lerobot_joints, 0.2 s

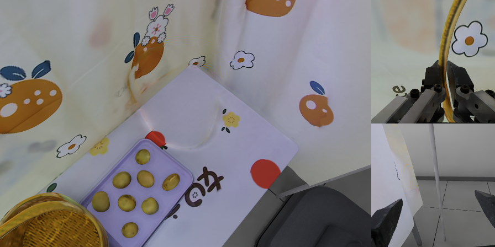R joints -97 63 72 133 39 -35 -25, 424 -335 203, 93 26 -28, 26 -96 -1, 88. L joints -15 -3 48 -81 9 -2 -4, 652 652 372, 99 13 -2, -3 13 -99, 10. Camera 449 386 753, 28 -29 -91, -72 -69 -1
{"right_j1.pos": -96.9, "right_j2.pos": 63.4, "right_j3.pos": 72.4, "right_j4.pos": 133.4, "right_j5.pos": 38.9, "right_j6.pos": -34.6, "right_j7.pos": -24.6, "right_grip.pos": 100, "left_j1.pos": -15.0, "left_j2.pos": -2.6, "left_j3.pos": 48.3, "left_j4.pos": -80.8, "left_j5.pos": 9.3, "left_j6.pos": -2.2, "left_j7.pos": -3.6, "left_grip.pos": 11}

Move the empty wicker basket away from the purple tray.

{"right_j1.pos": -96.9, "right_j2.pos": 63.4, "right_j3.pos": 72.4, "right_j4.pos": 133.4, "right_j5.pos": 38.9, "right_j6.pos": -34.6, "right_j7.pos": -24.6, "right_grip.pos": 100, "left_j1.pos": -1.2, "left_j2.pos": -4.8, "left_j3.pos": 33.6, "left_j4.pos": -75.7, "left_j5.pos": 10.9, "left_j6.pos": -3.6, "left_j7.pos": -3.4, "left_grip.pos": 0}
